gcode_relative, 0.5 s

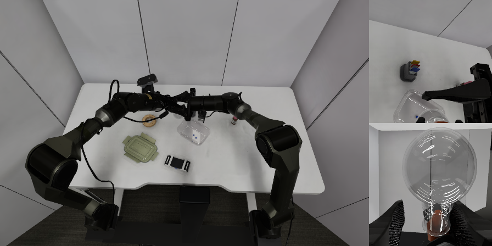R 370 57 245, 12 96 -25, -99 12 -4, 43. L 363 64 263, 54 -52 -66, -19 -84 50, 25. Camera -162 -14 910, 56 3 -83, 5 -100 0

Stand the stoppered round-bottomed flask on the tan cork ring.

T1 G91 G1 X-0.8 Y2.7 Z2.1 A0.4 B0.3 C-0.1 S43.6
T2 G91 G1 X-1.7 Y-1.6 Z-1.0 A-0.1 B0.1 C-0.3 S12.9
